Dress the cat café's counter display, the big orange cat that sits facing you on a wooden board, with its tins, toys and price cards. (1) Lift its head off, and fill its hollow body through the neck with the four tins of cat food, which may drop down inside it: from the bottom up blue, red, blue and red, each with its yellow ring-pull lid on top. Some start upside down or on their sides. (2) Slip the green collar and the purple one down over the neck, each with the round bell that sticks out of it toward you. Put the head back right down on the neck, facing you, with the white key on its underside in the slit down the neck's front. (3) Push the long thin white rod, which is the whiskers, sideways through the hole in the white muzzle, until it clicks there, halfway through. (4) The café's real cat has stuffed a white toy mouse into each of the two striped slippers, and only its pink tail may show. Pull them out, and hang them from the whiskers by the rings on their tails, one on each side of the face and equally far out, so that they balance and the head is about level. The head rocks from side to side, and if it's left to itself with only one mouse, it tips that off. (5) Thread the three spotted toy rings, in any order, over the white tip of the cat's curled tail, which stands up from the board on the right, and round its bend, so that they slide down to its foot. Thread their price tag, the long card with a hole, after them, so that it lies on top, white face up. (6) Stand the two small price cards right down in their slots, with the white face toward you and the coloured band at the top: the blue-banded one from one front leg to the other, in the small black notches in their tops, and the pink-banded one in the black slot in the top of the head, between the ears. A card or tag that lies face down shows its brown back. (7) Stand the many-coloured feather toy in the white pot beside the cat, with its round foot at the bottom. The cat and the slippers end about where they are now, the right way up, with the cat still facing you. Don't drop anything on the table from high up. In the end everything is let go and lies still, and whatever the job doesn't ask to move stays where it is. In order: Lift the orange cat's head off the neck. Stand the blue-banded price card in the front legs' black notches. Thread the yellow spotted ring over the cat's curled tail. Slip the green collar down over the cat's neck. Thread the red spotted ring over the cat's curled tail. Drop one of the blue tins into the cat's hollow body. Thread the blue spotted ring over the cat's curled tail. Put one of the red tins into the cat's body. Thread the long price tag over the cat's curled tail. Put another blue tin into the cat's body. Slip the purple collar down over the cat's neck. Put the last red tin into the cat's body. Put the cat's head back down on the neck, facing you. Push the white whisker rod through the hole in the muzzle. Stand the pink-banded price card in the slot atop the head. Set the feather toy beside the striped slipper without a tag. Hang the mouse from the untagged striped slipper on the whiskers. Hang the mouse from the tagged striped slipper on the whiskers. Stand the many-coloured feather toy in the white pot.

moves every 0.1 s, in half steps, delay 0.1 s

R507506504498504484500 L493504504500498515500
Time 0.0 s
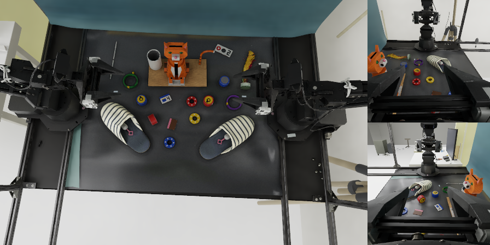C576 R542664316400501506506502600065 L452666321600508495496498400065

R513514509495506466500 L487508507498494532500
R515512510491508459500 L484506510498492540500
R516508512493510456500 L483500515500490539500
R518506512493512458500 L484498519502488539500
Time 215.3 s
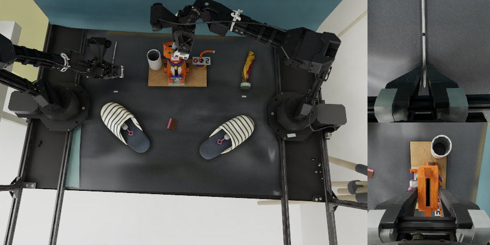C576 R495683363465594501504500600032 L424732365506591540599498490003

hold
L510472499504508501497
L523444500511516503497
L527440499517526508497
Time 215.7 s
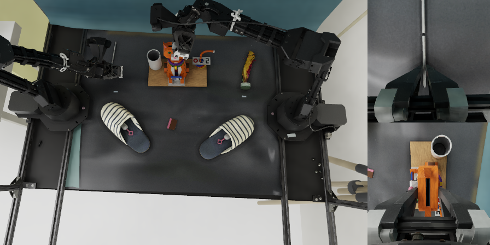C576 R495683363465594501504500600032 L423729364505591541599501487003

L524446498520532513497
L520456499519534518497
L518458499522536519497
L527456499521536517497
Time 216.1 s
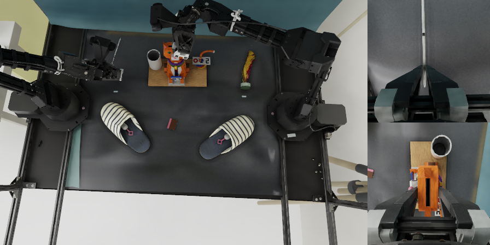C576 R495683363465594501504500600032 L425723363504587550594514469003

L531452500523538515497
L535450499523538515497
L537450498523536515497
L536450497523536515497
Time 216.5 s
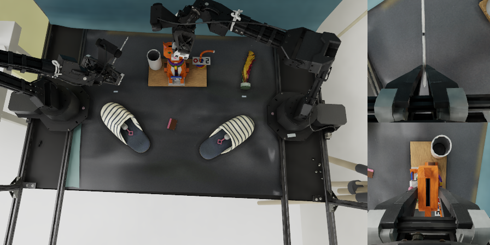C576 R495683363465594501504500600032 L428717362506581558582529451003

L536450497523536515497
L538450496523538515497
L538450496522538513497
L538450496522536513497
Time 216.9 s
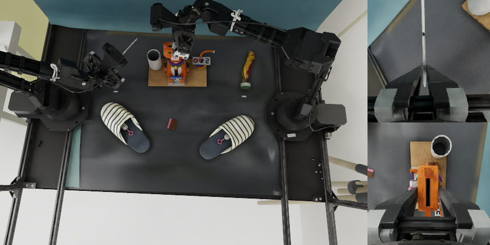C576 R495683363465594501504500600032 L432711361510574566565545439003

L538448496522536513497
L540448494522536513497
L540448494522536513497
L540448494522536513497
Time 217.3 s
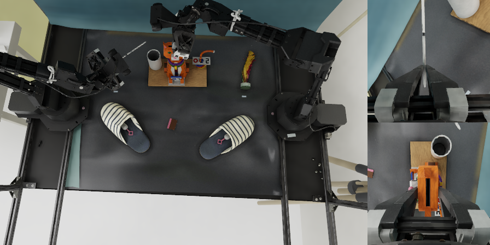C576 R495683363465594501504500600032 L436705359518567572542561433003

L540448494522536511497
L539448492520536511497
L539448490520536511497
L539446492522536511497
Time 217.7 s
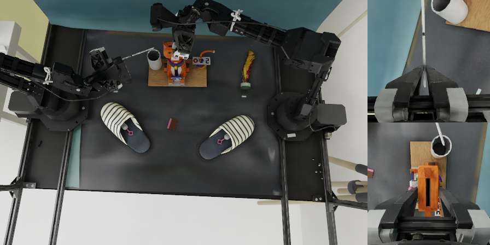C576 R495683363465594501504500600032 L440700358526562574522571433003

L539448490522536511497
L539448490520536511497
L541446489520536511497
L531458492514524505497
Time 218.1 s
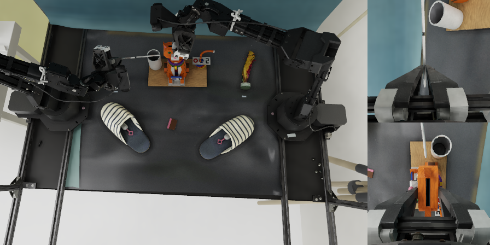C576 R495683363465594501504500600032 L444694357535557574499580440003

L521470494505512497497
L517478495502506493497
L515480496502504493497
L512482497
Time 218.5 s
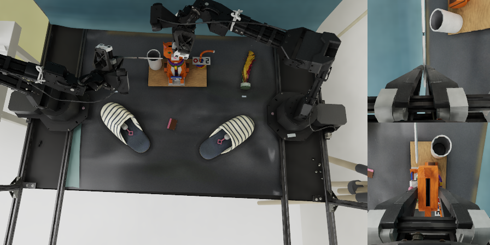C576 R495683363465594501504500600032 L445692357539555574495581442003

L512482497
L510486497
L508492498
L502496499
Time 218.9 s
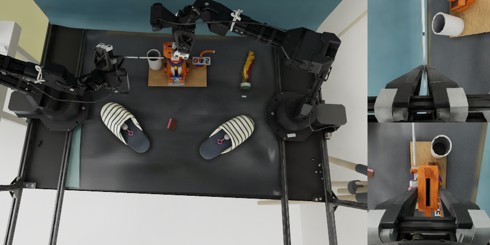C576 R495683363465594501504500600032 L446691357540554574496581442003

L502496499
hold
hold
hold
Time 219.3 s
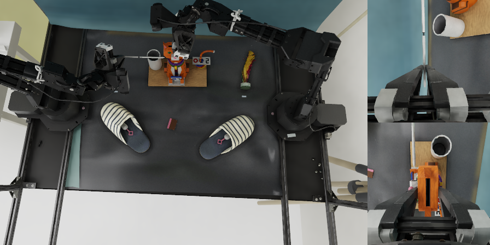C576 R495683363465594501504500600032 L446690357541554574497581442003

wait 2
L508500500
L516500500
L514500498
L514500498
L515502500
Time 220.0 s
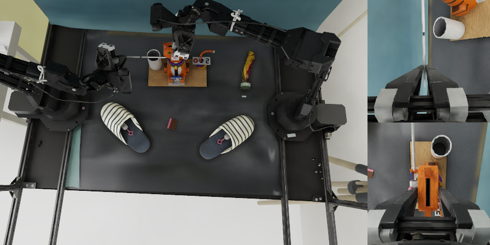C576 R495683363465594501504500600032 L449690356541554574497582442003

L516502500
L517500502
L517502502
L513500503
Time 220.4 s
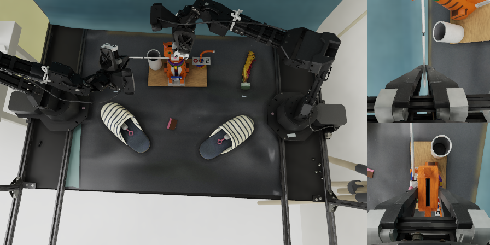C576 R495683363465594501504500600032 L452690356541554574496582442003

L507500504
L501500504
L499502504
L499502504
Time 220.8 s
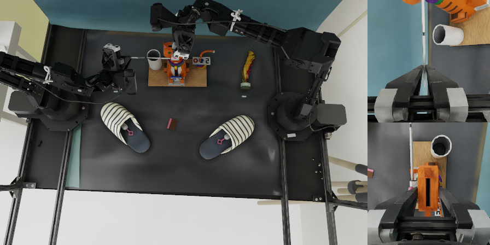C576 R495683363465594501504500600032 L453690356541554574496582442003

L497502505
L499500504
L499500504
hold
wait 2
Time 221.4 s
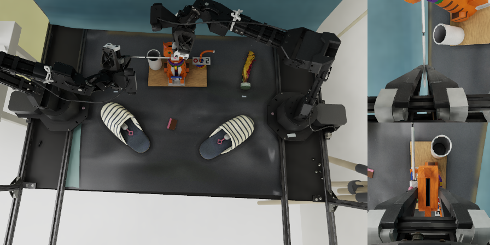C576 R495683363465594501504500600032 L453690356541554574497581442003

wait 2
L506500498
L513500501
L515500500
L516500500
L513498501
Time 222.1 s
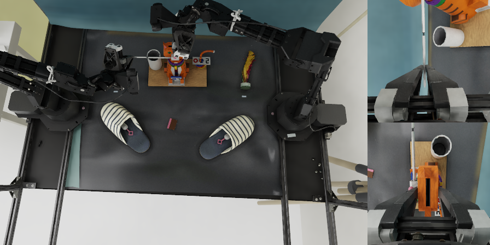C576 R495683363465594501504500600032 L455690356541554574497582442003

L512500499
L515500500
L516500500
L516500500
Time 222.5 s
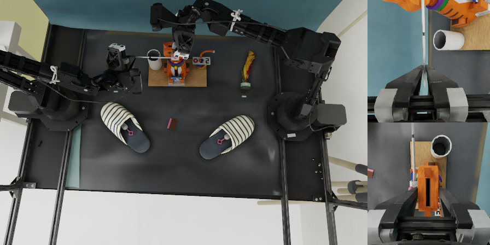C576 R495683363465594501504500600032 L458690356541554574497582442003

L516500500
L515500500
L516500500
L516500500
